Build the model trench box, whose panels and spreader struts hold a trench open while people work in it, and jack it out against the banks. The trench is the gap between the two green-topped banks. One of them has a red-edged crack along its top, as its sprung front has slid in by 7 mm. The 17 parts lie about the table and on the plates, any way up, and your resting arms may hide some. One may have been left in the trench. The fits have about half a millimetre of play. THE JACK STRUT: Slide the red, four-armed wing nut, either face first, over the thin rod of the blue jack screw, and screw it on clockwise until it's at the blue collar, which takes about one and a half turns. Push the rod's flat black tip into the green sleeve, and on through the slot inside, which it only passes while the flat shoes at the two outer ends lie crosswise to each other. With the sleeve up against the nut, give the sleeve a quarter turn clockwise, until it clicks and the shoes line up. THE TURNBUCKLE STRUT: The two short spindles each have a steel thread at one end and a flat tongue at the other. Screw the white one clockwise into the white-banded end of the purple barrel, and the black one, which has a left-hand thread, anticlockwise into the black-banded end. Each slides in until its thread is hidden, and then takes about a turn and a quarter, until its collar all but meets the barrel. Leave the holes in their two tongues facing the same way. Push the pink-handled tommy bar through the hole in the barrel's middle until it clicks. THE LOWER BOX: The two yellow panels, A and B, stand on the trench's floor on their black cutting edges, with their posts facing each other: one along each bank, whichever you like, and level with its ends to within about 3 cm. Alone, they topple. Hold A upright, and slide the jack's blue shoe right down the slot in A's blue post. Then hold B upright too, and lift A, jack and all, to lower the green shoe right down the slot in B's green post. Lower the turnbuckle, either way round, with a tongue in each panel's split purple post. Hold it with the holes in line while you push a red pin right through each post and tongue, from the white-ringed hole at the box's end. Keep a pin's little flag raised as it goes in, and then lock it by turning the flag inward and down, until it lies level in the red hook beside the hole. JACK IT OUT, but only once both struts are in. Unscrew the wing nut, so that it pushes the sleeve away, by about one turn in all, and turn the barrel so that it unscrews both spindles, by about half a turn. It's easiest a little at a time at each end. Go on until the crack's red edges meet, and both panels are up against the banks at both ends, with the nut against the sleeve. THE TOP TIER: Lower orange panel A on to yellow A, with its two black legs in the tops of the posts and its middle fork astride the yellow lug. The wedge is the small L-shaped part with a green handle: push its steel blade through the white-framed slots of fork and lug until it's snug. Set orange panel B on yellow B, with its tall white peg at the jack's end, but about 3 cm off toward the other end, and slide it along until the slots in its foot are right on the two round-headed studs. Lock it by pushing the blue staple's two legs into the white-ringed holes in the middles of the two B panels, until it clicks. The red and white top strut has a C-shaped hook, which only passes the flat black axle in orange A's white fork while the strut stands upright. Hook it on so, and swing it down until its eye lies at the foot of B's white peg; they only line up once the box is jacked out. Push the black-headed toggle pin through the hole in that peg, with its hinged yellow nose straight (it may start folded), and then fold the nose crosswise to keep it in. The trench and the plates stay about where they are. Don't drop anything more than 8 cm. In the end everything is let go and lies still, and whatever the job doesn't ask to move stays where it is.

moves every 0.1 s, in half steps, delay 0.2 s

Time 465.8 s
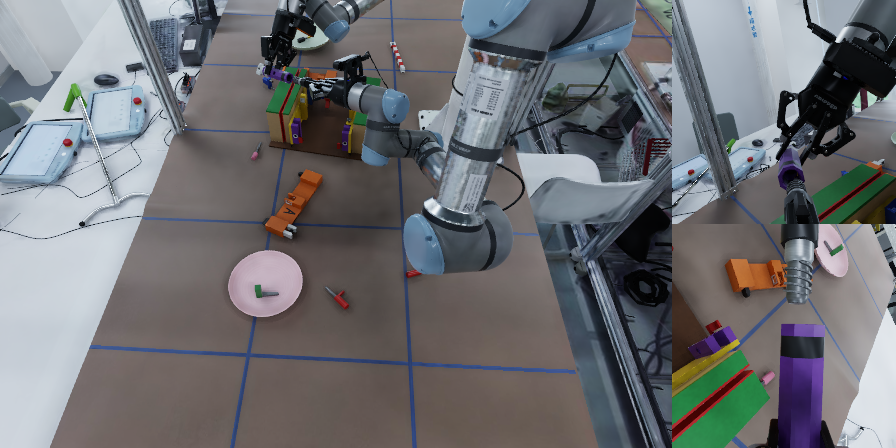C555 R449699535469572438440434454031 L480688512427524564568518571011

hold
hold
hold
hold
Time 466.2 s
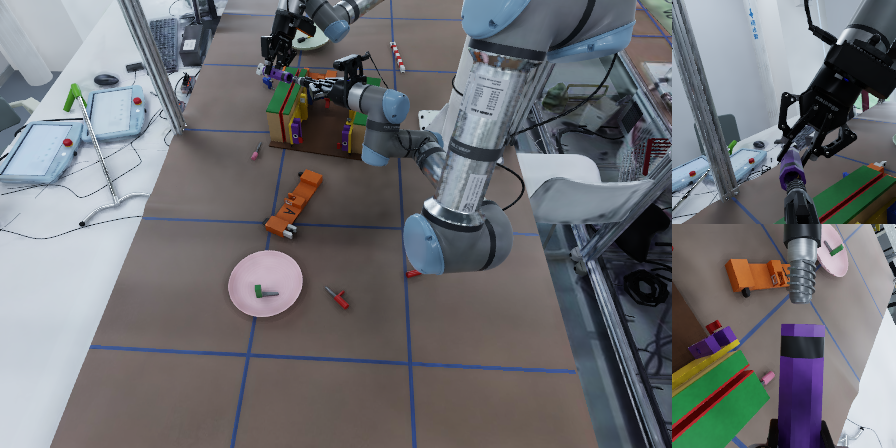C555 R449699535469572438440434454031 L480687512426523564568518572011

L496500502
L494502502
L490502504500502502490
L490504504
L490504504
L490504504
L490504504
L490504504
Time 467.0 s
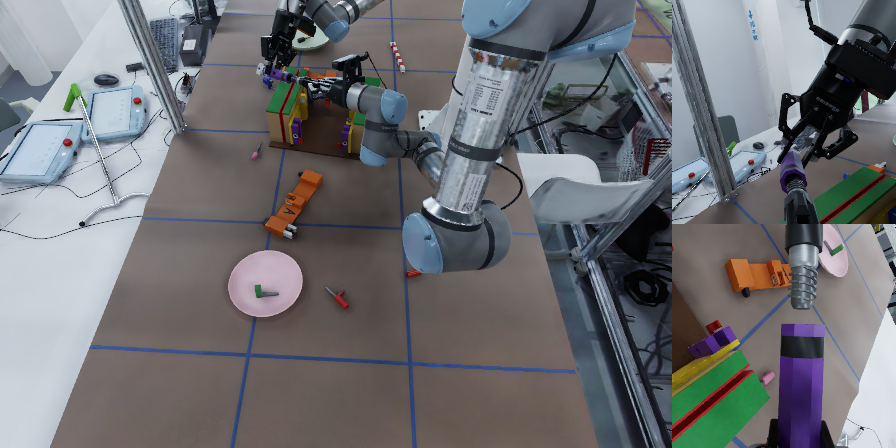C555 R449699535469572438440434454031 L479688512427522564568518571011

L492504504
L492504504502500500490
L492504504
L492504504
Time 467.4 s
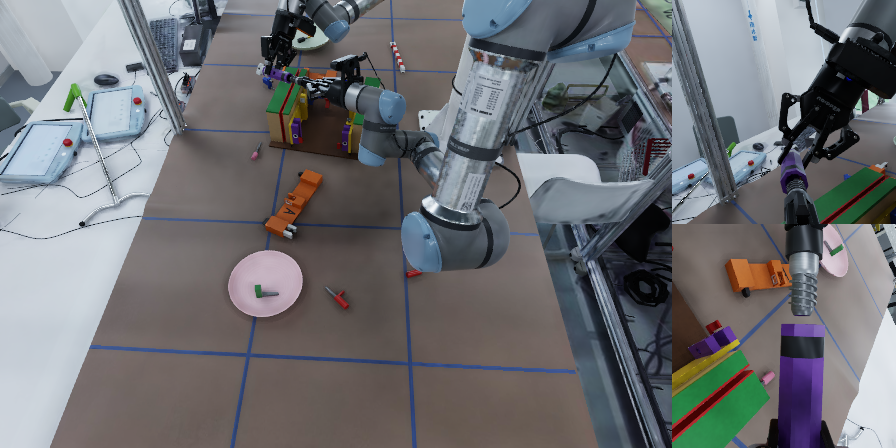C555 R449699535469572438440434454031 L478688513427522564568518571011

L492504504
L492504504500502502490
L492504504
L492504502
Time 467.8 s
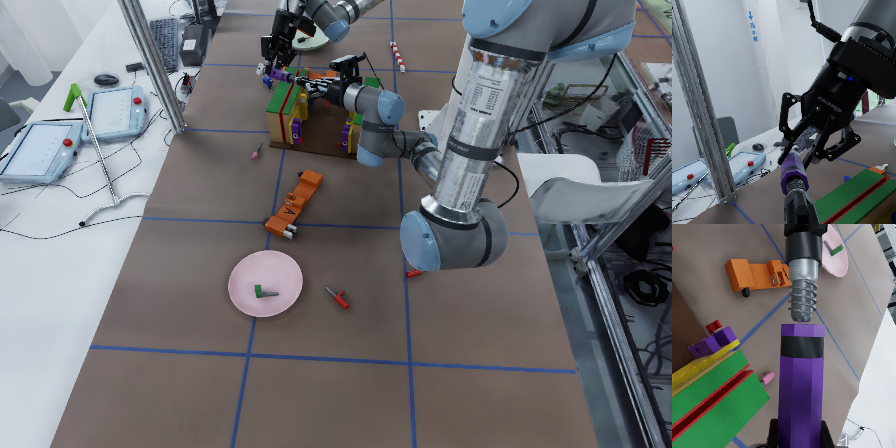C555 R449699535469572438440434454031 L477688513427522564568518571011

L494502502
L494502500
hold
hold
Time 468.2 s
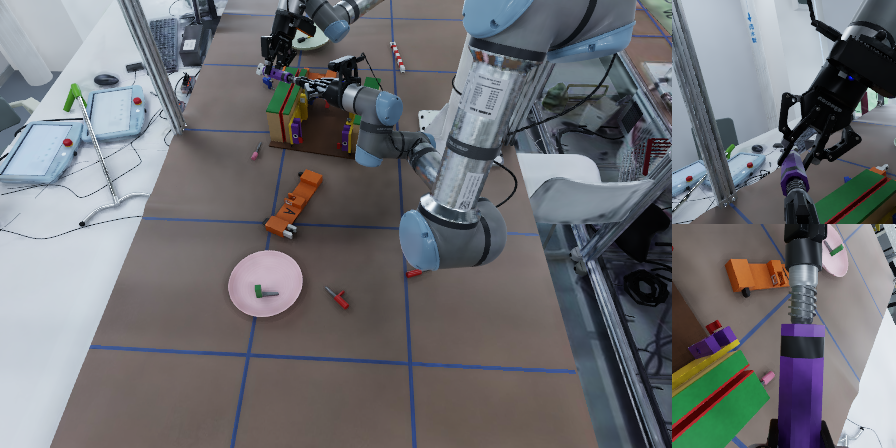C555 R449699535469572438440434454031 L477689514427521565568518571011

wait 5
L500500502
L500498504
L498500504
L496500506
L496502504
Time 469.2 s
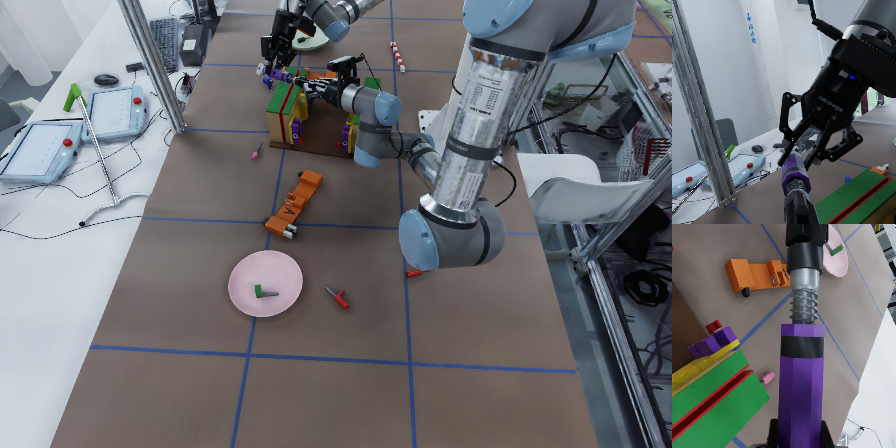C555 R449699535469572438440434454031 L476689514427521565568518571011

L496502504
L494502504
L496502504
L494502504
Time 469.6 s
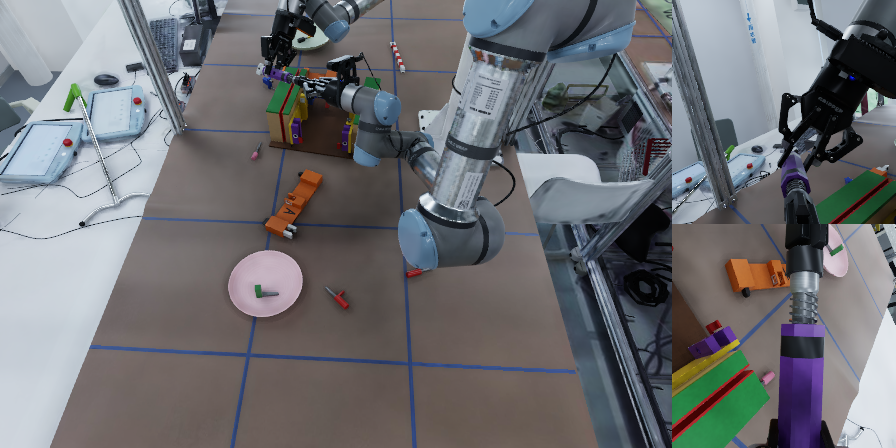C555 R449699535469572438440434454031 L476689514427521565568518571011

L494502504
L496502504
L494502504
L494502504
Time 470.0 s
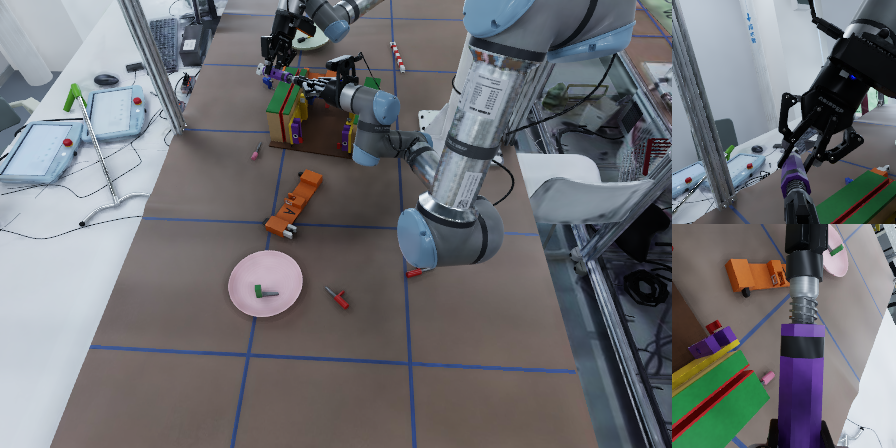C555 R449699535469572438440434454031 L475689515427521565568518571011

L494502504
L494502504
L494502504
L494502504
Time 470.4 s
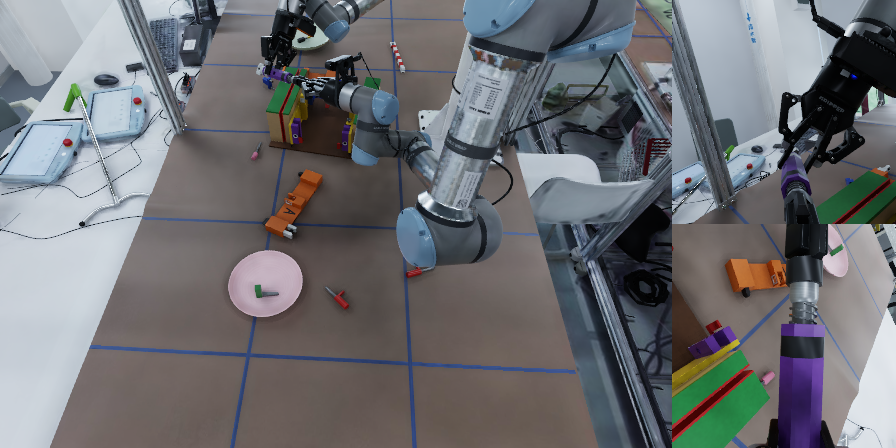C555 R449699535469572438440434454031 L474689515427521565568518571011

L494502506
L494502506
L494502506
L494502504
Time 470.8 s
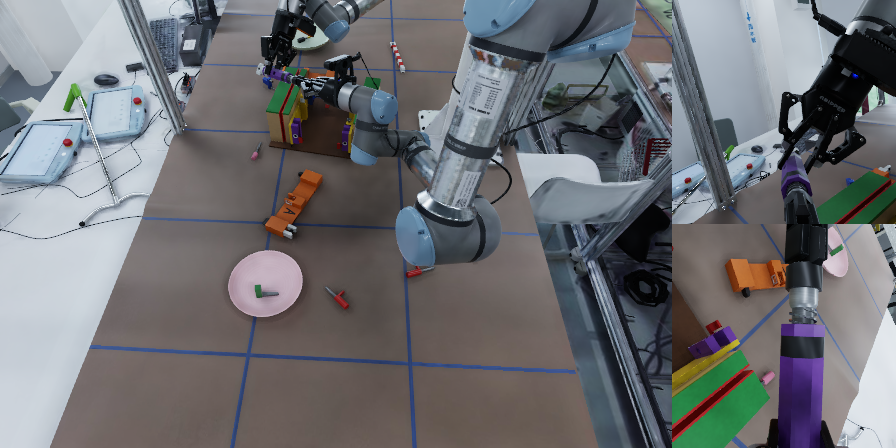C555 R449699535469572438440434454031 L474689516427521565568518571011

L494502504
L494502504
L494502504
L494502504
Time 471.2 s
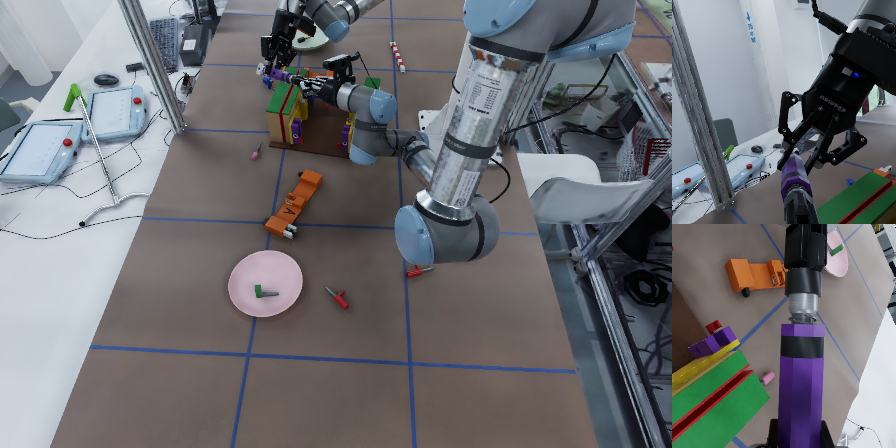C555 R449699535469572438440434454031 L473690517427521565568518571011

L494502504
L494502504
L496502504
L496500502
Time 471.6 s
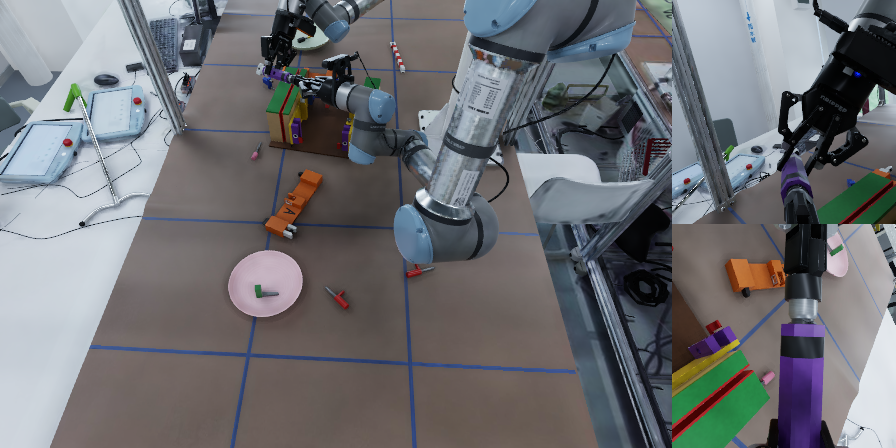C555 R449699535469572438440434454031 L472690517427521565568518571011

hold
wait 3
L500500500535488470490
L498500500569478439490
L498502500602468411490
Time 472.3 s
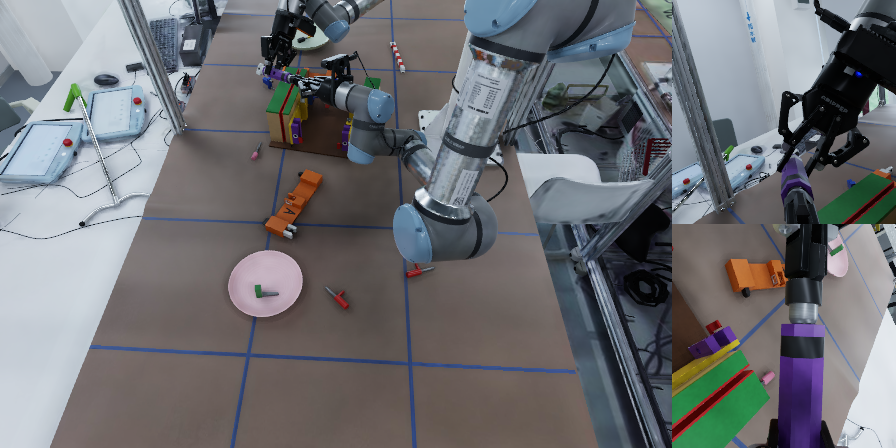C555 R449699535469572438440434454031 L472690518427521565568518571011

L496502502623462392490
L498502502633460382490
L498502502639458377490
L498502502642458373490
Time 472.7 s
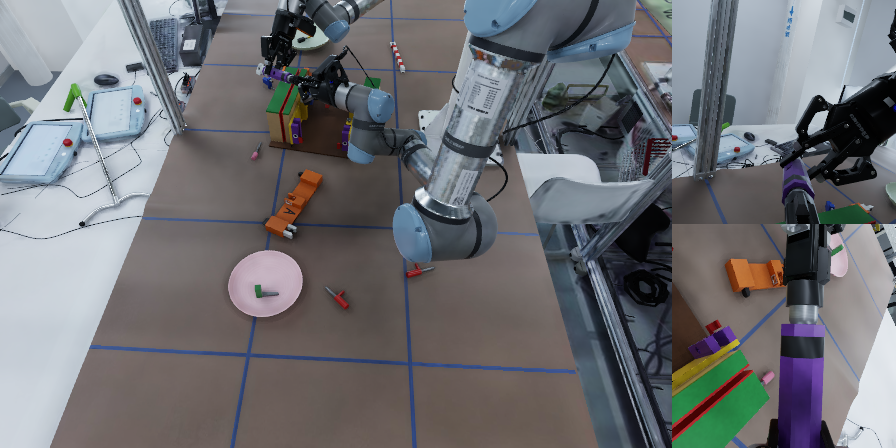C555 R449699535469572438440434454031 L471690518427521565561479576011

L500502502648456369490
L500502500652454365490
L500500500656452361490
L502500500662450356490
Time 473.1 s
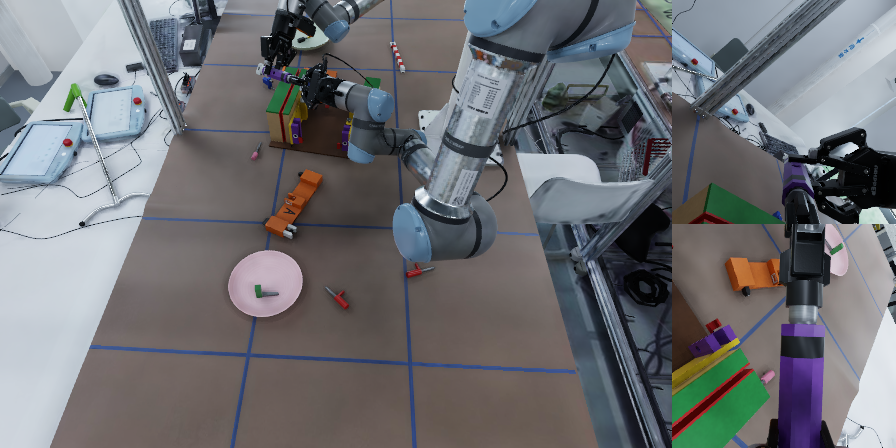C555 R449699535468572438440434454031 L471690518426522564521417552011

L502500500665450352490
L502500498671448348490
L502500498675446344490
L500500500681446340490
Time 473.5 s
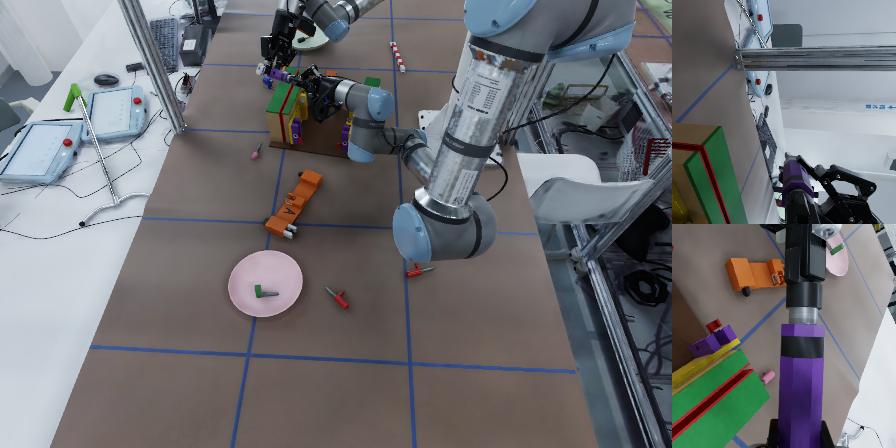C555 R449699535469572438440434454031 L471690518426523564473404504011

L500500500685444335490
L498500502688442331490
L498500502694442327490
L496502504698440325490
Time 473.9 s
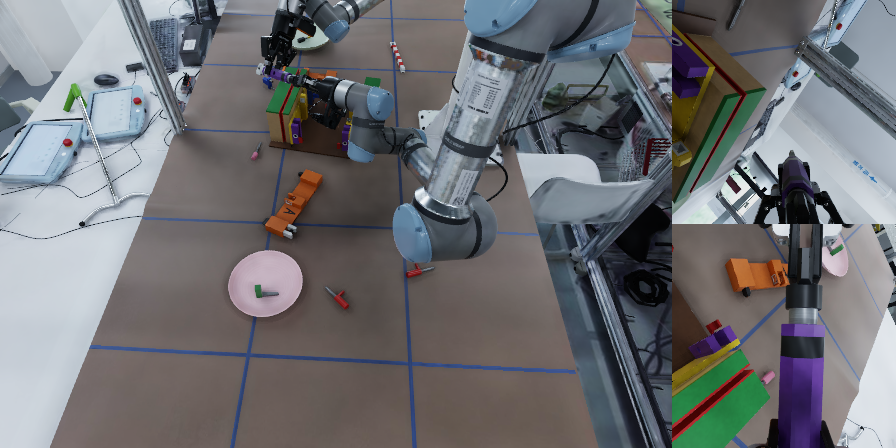C555 R449699535469572438440434454031 L471691518427523564438437453011

L496502504702438321490
L496502504706436316490
L496502506712436312490
L494500506715434308490
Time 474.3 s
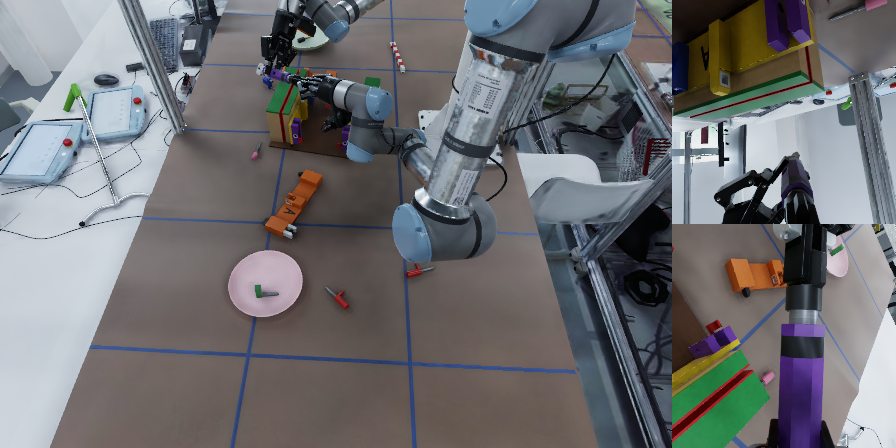C555 R449699535469572438440434454031 L471691518428524565432492427011

L494500506719434304490
L494500506723432302490
L494500506729432297490
L496500504733430293490
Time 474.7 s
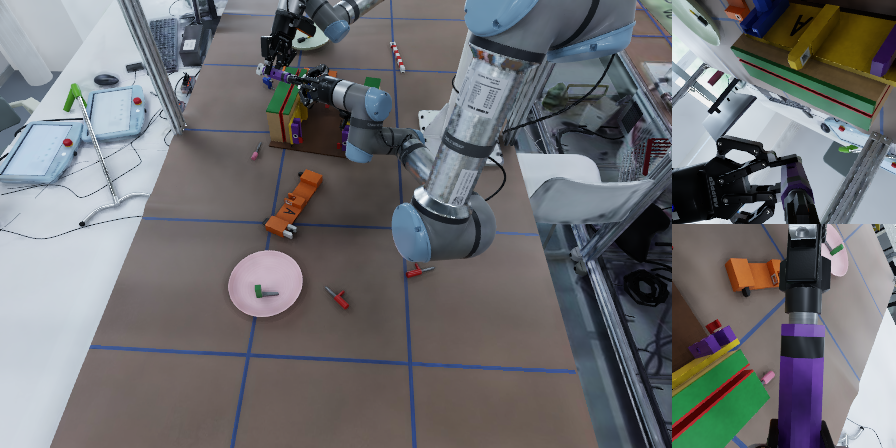C555 R449699535469572438440434454031 L471691519428523566461565434011

L496498504737430289490
L496498504706438316490
L498498502677448344490
L498498502646456369490
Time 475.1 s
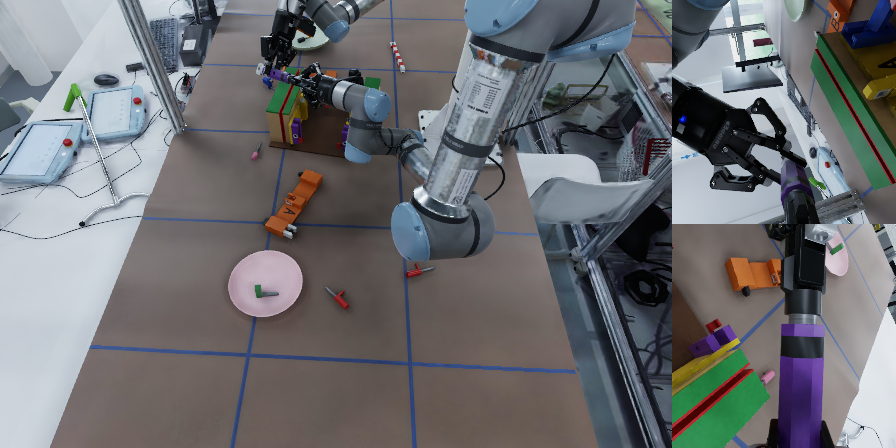C555 R449699535468572438440434454031 L470691519428522566508597476011

L498498502617466396490
L500500500500500500490
L500500500500500500490
L502500498477506521490
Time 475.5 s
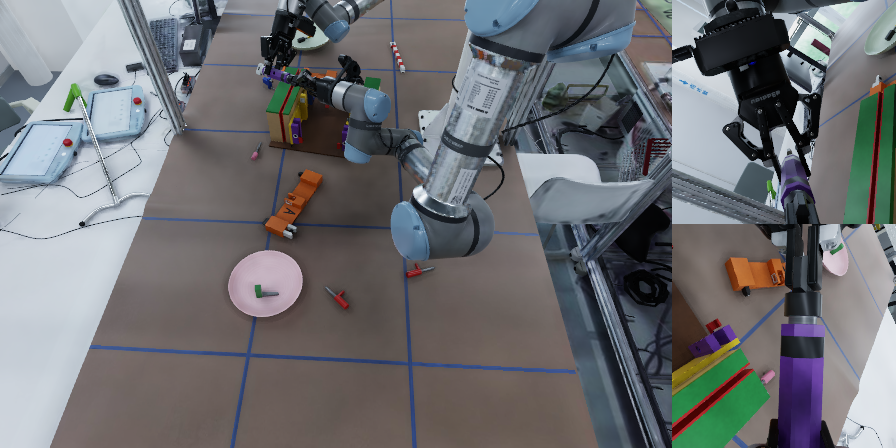C555 R449699535468572438440434454031 L470691519428521566550582528011

L504500498475508523490
L506500496483504515490
L508500496490502508490
L506500496
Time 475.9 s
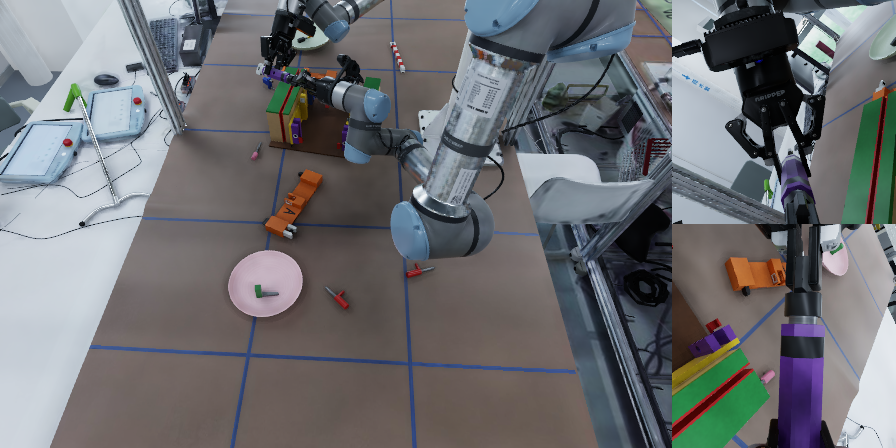C555 R449699535468572438440434454031 L470691519428521566548584526011

L506500496
L504500498
L504500498
hold
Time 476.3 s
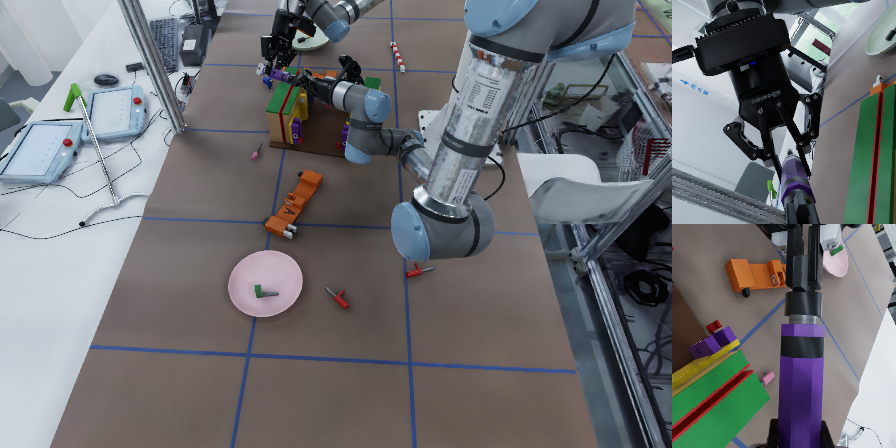C555 R449699535469572438440434454031 L470690519428521566546586523011

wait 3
L502502500523494479490
L500502500544488460490
L500502500565480441490
L498502502581476430490
L496502502589474424490
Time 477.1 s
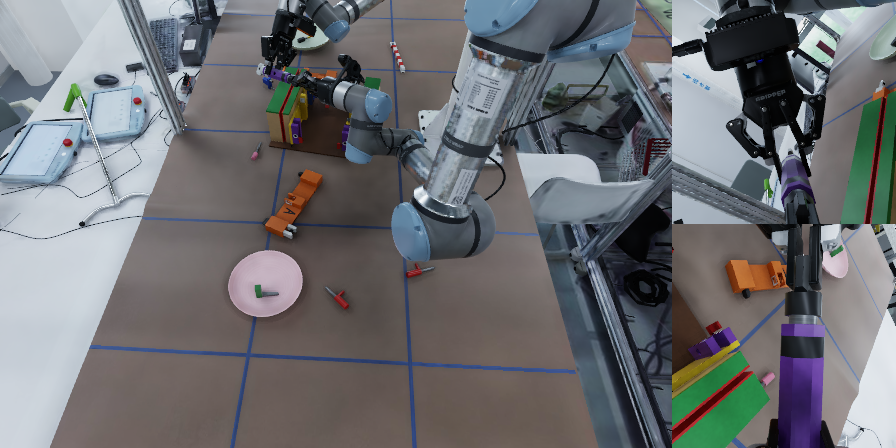C555 R450699535469572438440434454031 L471690519428521566551581530011

R498500504 L496502504590472420490
L496502504592472420490
L496502504592472418490
L496502504592472418490
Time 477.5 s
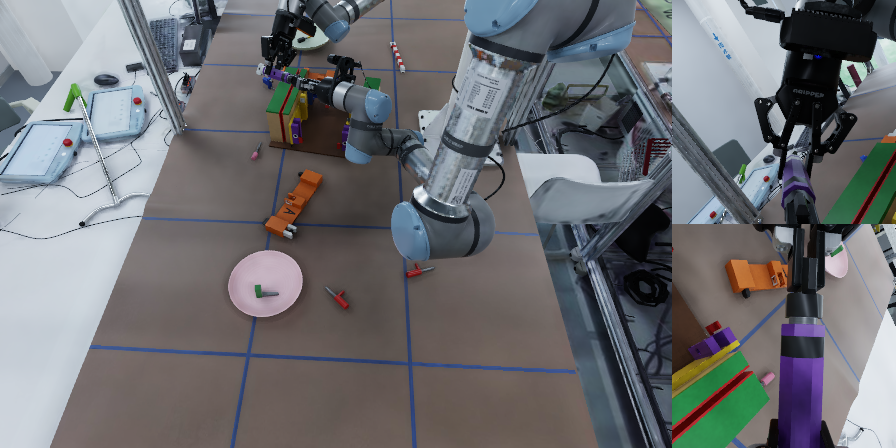C555 R450699535469572438440434454031 L470690519427521565566546559011

L498502502592472418490
L498502502592472418490
L500502500594472418490
L500502500594472420490
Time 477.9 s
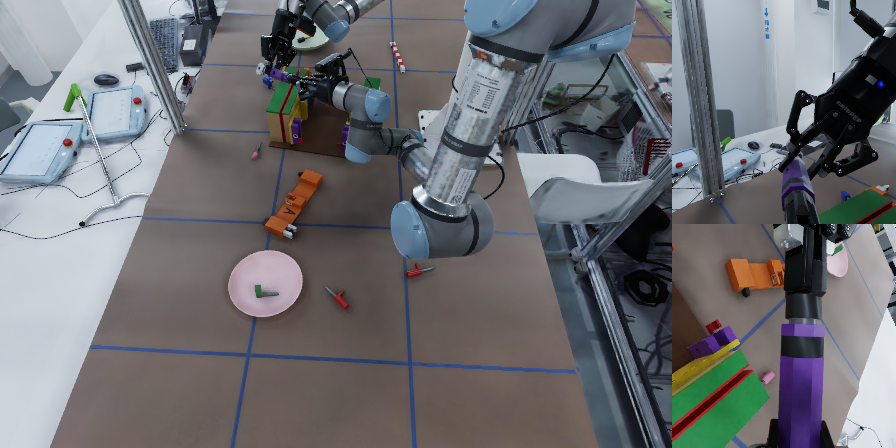C555 R449699535469572438440434454031 L470691519427521565565496576011

L500500500594472420490
L500502500592472420490
L500502500592472418490
L498502502592472418490
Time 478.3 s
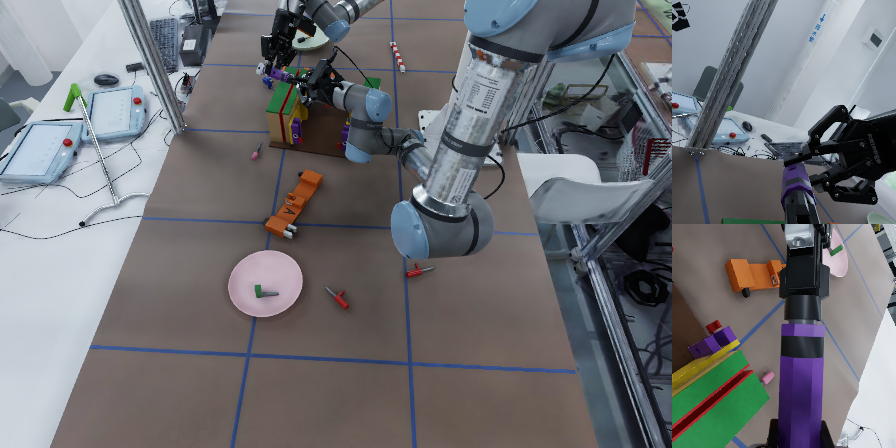C555 R449699535469572438440434454031 L470691519426521564550452573011

L498502502592472418490
L498500502594472418490
L500500502594472418490
L500500500594472418490
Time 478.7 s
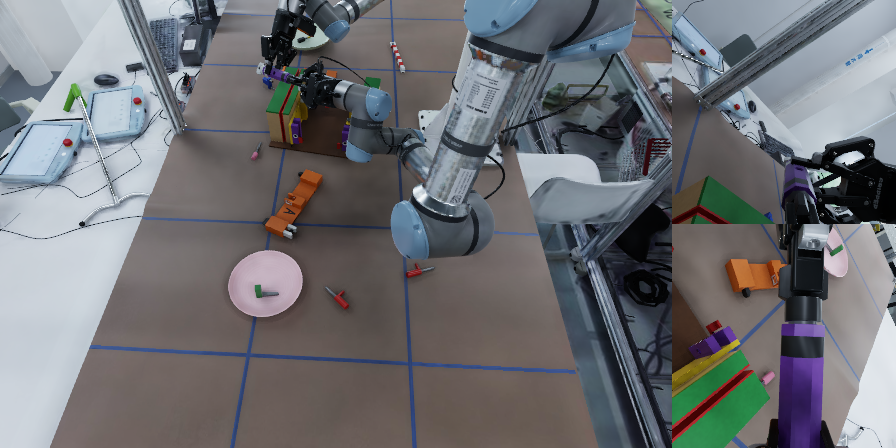C555 R450699535469572438440434454031 L470691519426522563514413547011

L500500500594472418490
L500500500592472418490
L500500500592472418490
L498500502592472418490
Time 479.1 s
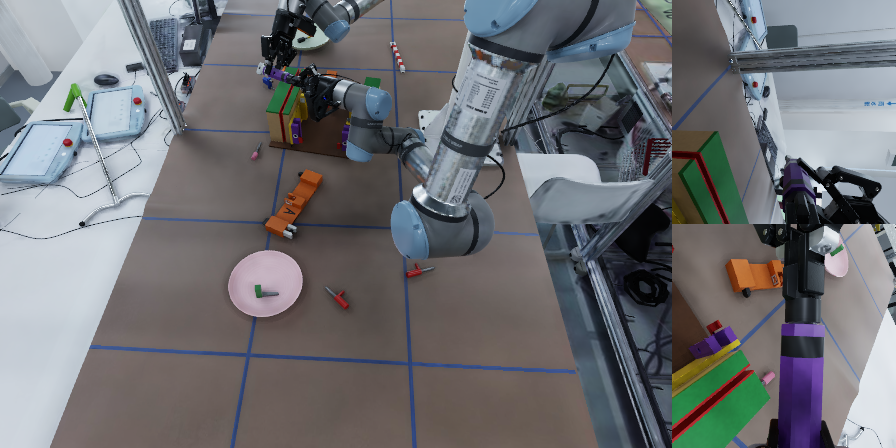C555 R450699535469572438440434454031 L469691519426522563483402514011

L496500502592472420490
L498500502571478439490
L496500502548486458490
L496500502527492477490
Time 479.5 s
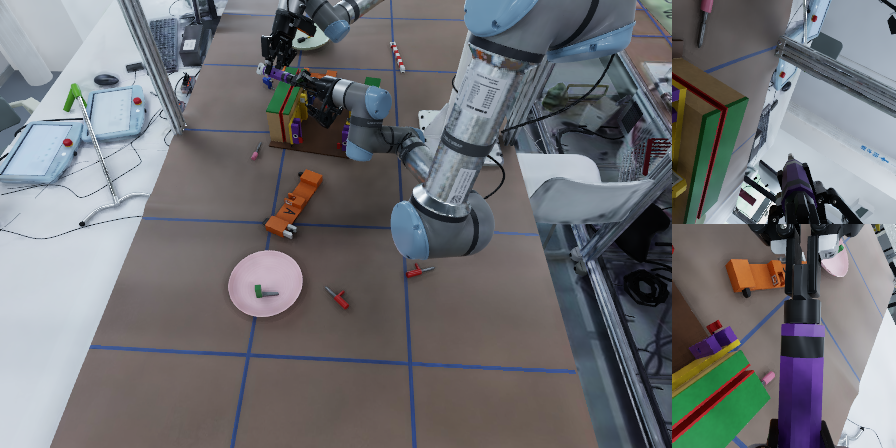C555 R450699535469572438440434454031 L469691520426523563448420469011

L494500504513496487490
L500500500500500500490
L500500500500500500490
hold
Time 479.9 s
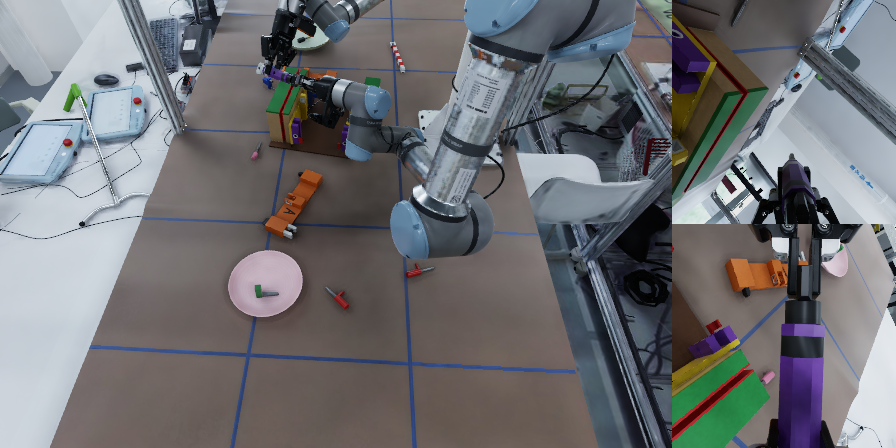C555 R449699535469572438440434454031 L469691520426523563440433455011

hold
hold
hold
hold
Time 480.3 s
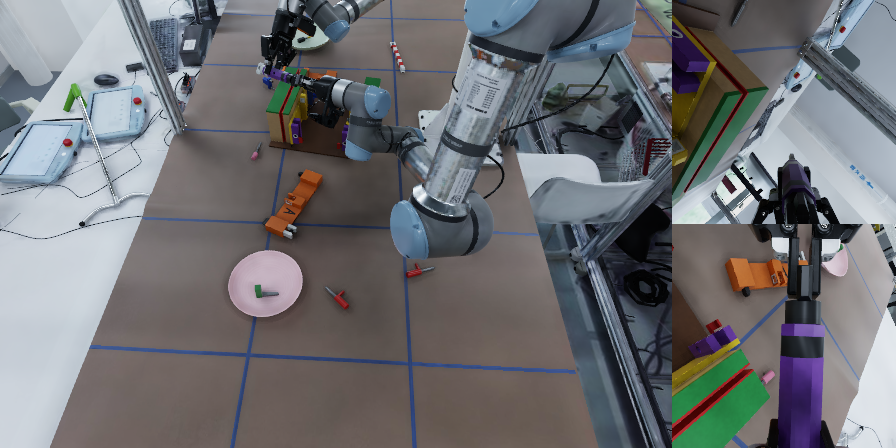C555 R449699535469572438440434454031 L469691520426523563440433456011

hold
L500500500500500500519
L500500500500500500519
L500500500500500500519
L500500500500500500519
L500500500500500500517
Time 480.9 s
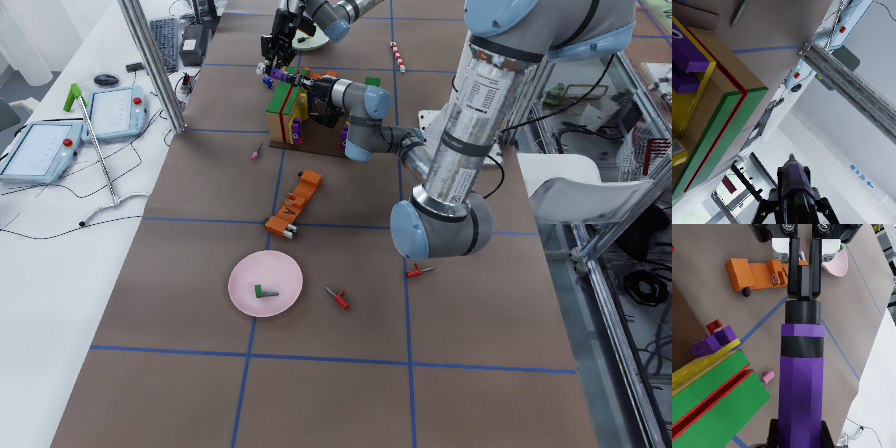C555 R449699535469572438440434454031 L469691520426523563441433456012

hold
hold
hold
hold
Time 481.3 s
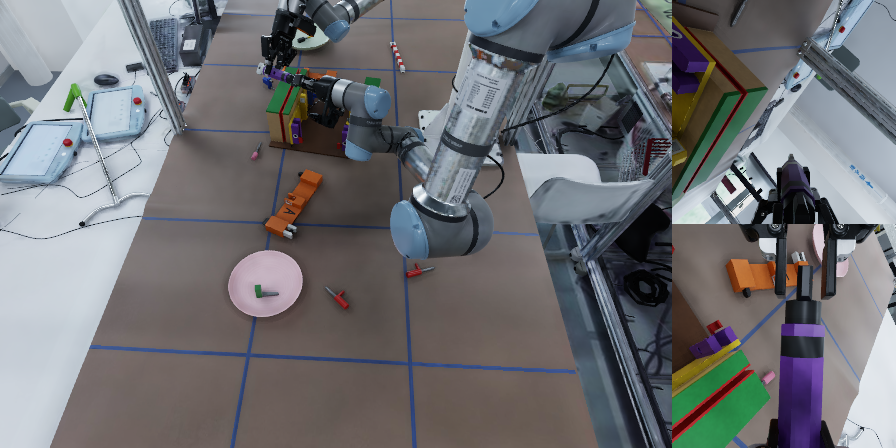C555 R450699535469572438440434454031 L469691520426523563441433456030

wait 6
L510498492
L519494485
L525492481
L531492477
L535490472
L537490470
L537490470
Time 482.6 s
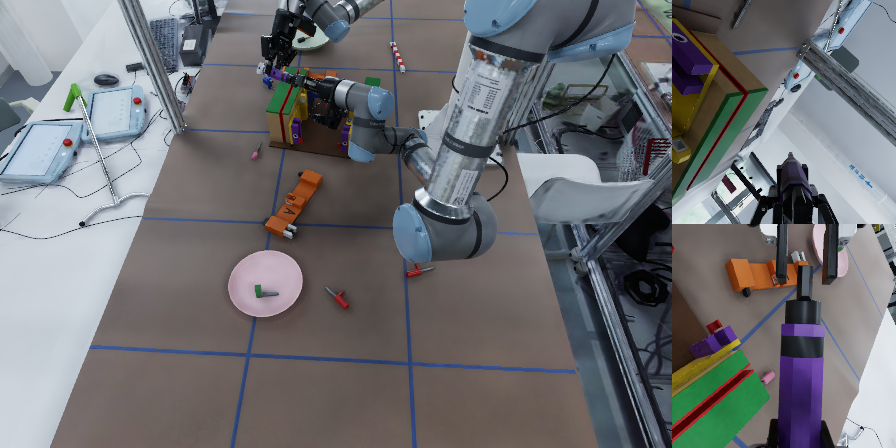C555 R449699535469572438440434454031 L471690517426523563441433456030

L537490470
L537488470
L533490474
L523498473494502492505
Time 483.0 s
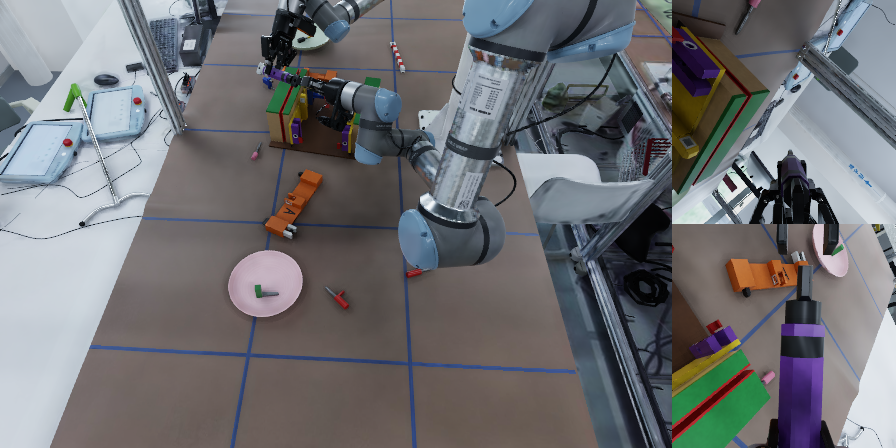C555 R450699535469572438440434454031 L476689514426523563441433456030

L513506473487506483505
L497514474483508477505
L483518473479508471500
L475522471477508469500
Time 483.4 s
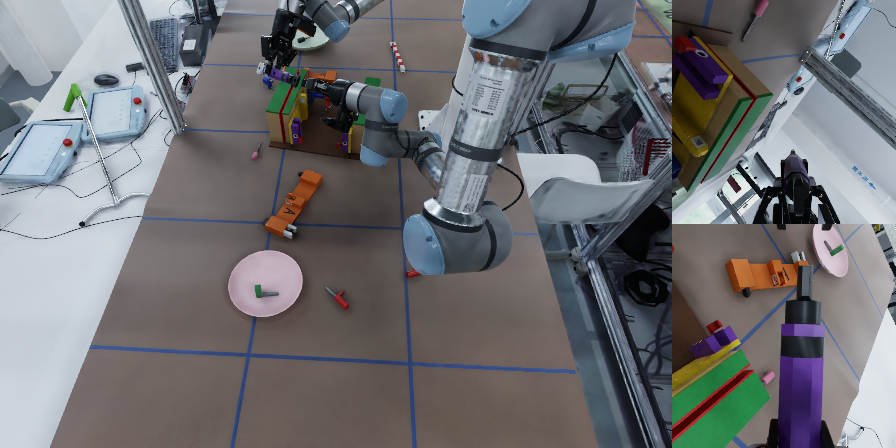C555 R450699535469572438440434454031 L479689511427525564439433457030

L477518477481506475500
L473518479483506477500
L469518481483506479500
L463518484483506479500
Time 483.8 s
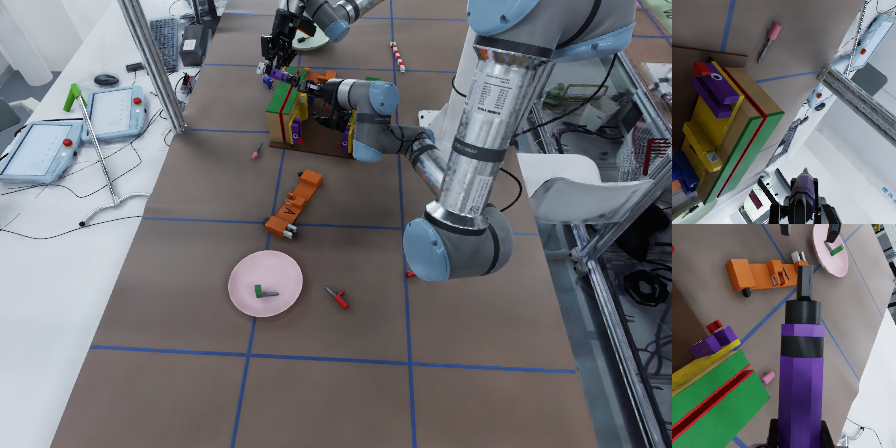C555 R450699535469572438440434454031 L477691508433539563430437465035

L461518486483506477500
L463516488485506479500
L461518488485506481500
L461520488487506481500
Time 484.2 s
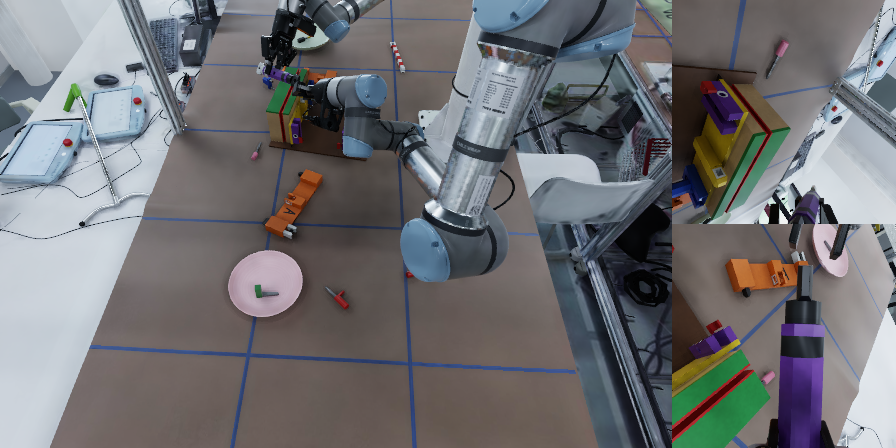C555 R450699535469572438440434454031 L473694506440551561423442472035

L459520490487506483500
L457522490487506483500
L455522490487504483500
L460520492487504483500
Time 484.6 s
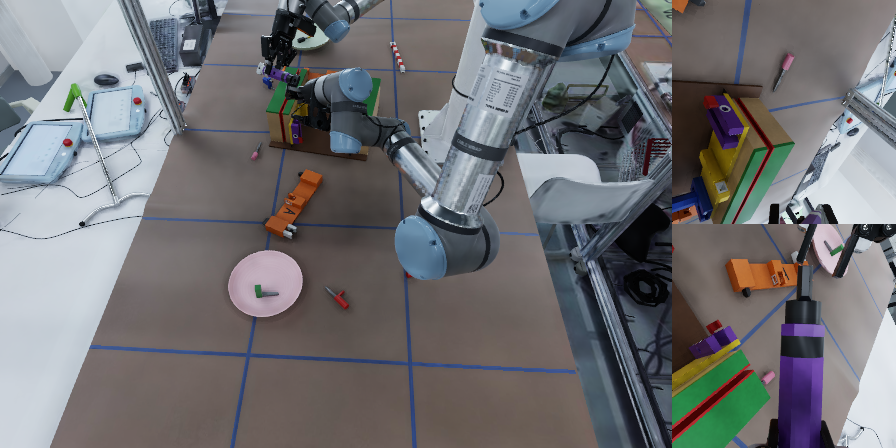C555 R450699535469572438440434454031 L469696505445558560419447477035

L460520492487504483500
L460520492487504485500
L458522492487504485500
L458524492487506485500
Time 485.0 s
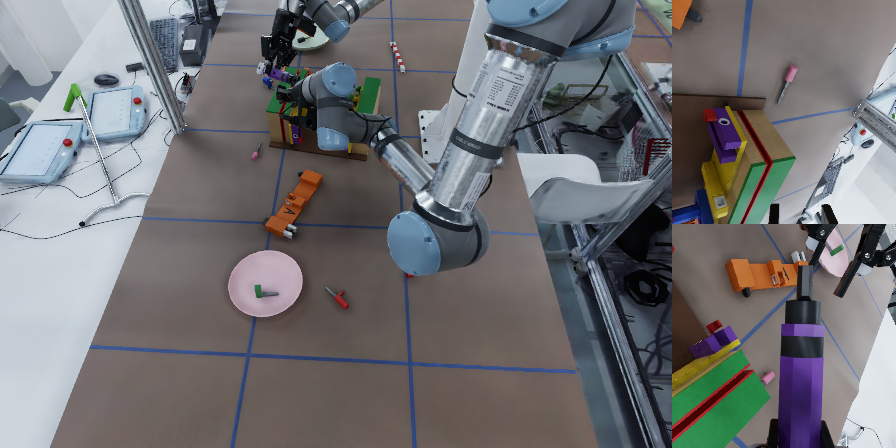C555 R450699535469572438440434454031 L463699503451566557414453482035

L466518494489504486500
L476512497513472467500
L486506499534440448500
L492502498553408427500
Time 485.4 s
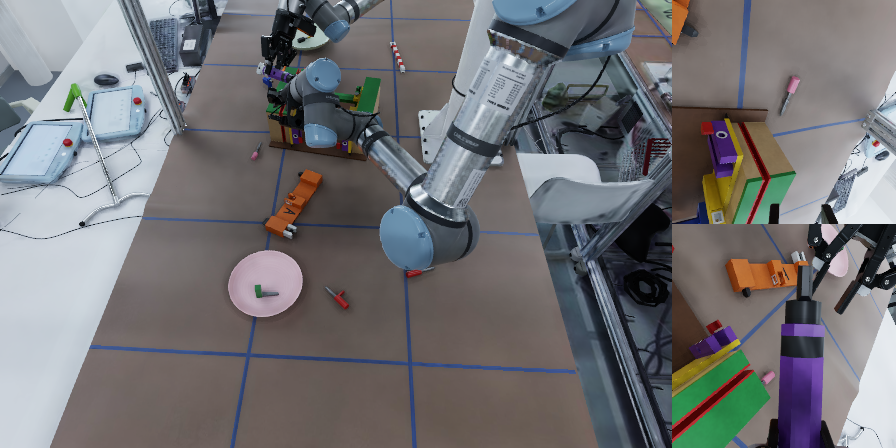C555 R450699535469572438440434454031 L459701502457572555411457485035

L494502500564388415500
L496500500570378409500
L496500500572374405500
L498500500574372405500
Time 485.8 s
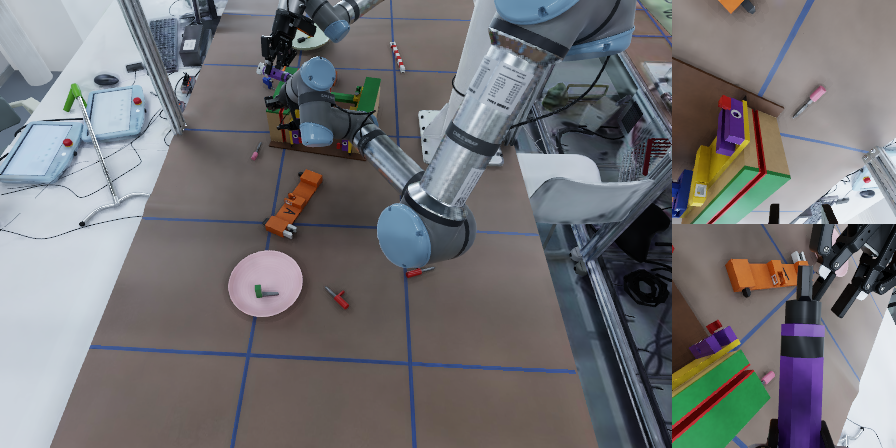C555 R450699535469572438440434454031 L458702502458573554414487451035

L498500500576370402500
L498500500576368402500
L498500500577366400500
L498498500577364398500
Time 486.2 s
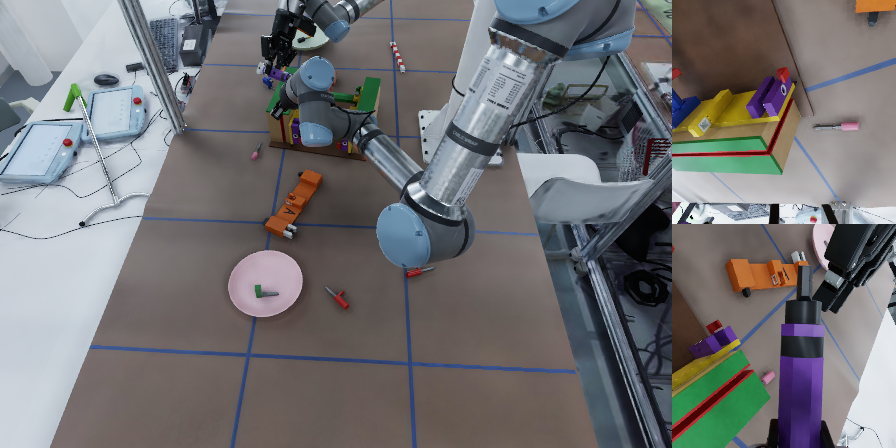C555 R450699535469572438440434454031 L458702502458573554453534418035

L498498500579362398500
L498498500579360396500
L498498500581358394500
L498498500583356394500
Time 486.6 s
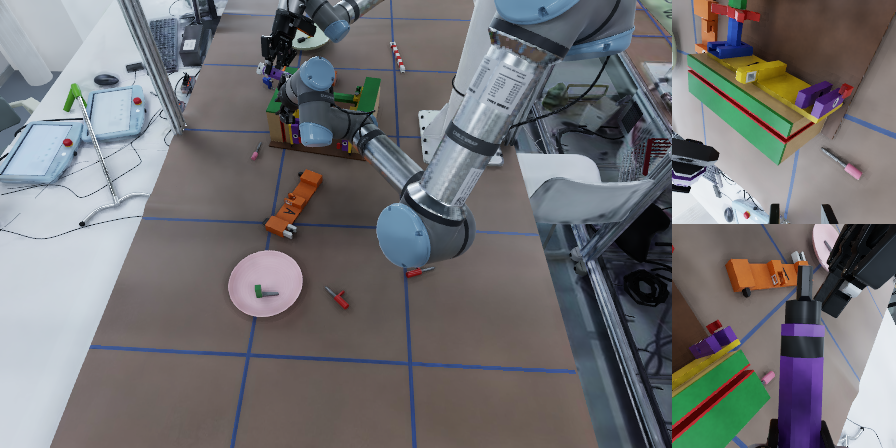C555 R449699535469572438440434454031 L458702502458573554508562422035

L498498500583356392500
L488506501562386411500
L478512499543416430500
L470518497522446449500
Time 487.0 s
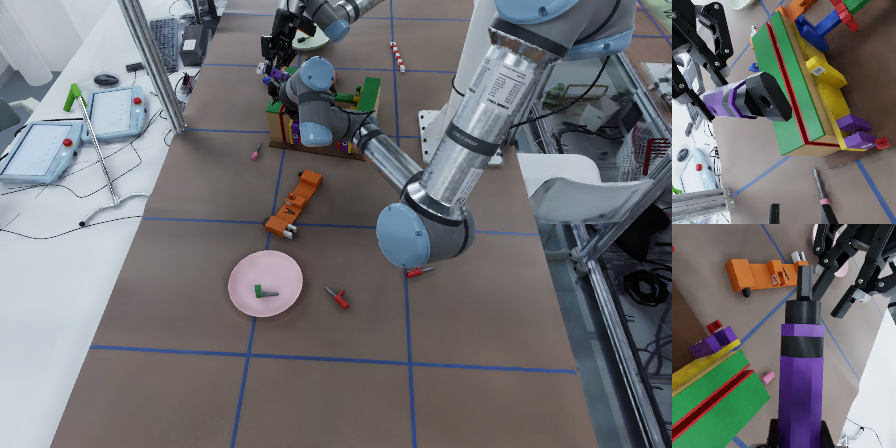C555 R449699535469572438440434454031 L458702502458573554570564468035

L468520495506470466500
L464524496497488476500
L464526496493496482500
L462528496491500484500
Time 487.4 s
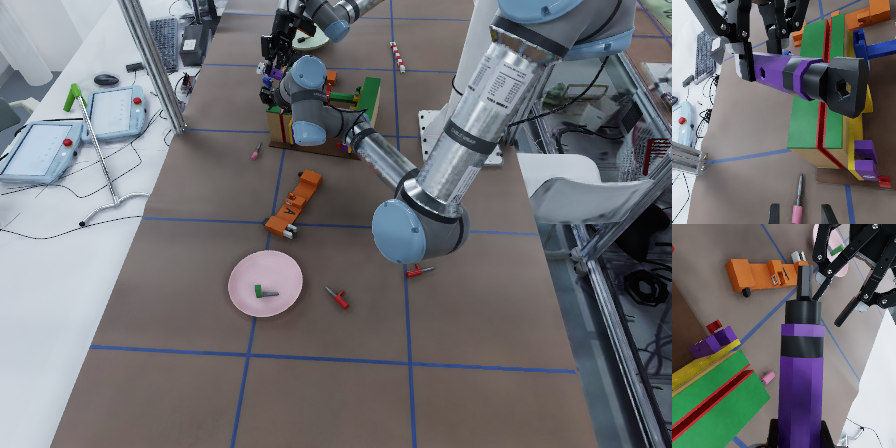C555 R449699535469572438440434454031 L455704502462576552589546498035

L460528496489502484500
L460528496489504484500
L462528498489504486500
L462528498489504486500
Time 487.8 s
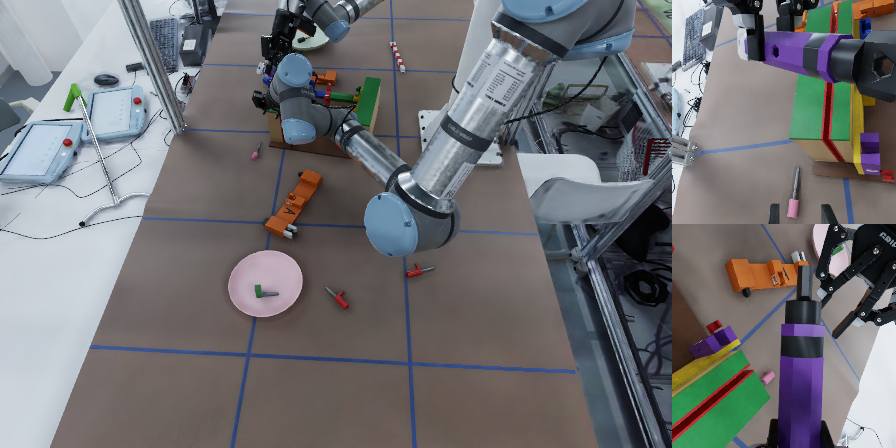C555 R449699535469572438440434454031 L451707501467580550592539497035

L464530498489504486500
L464532498489504486500
L464534498489504486500
L464534498489504486500
